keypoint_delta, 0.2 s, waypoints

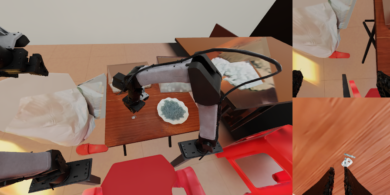R -35 529 340, -5 100 1, 80 5 -60, 15. L -384 271 311, -6 90 43, 99 -1 16, 94. Camera 577, 5 77 64, 100 -7 0

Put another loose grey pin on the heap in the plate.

R496507492504499498496499502 L500500500
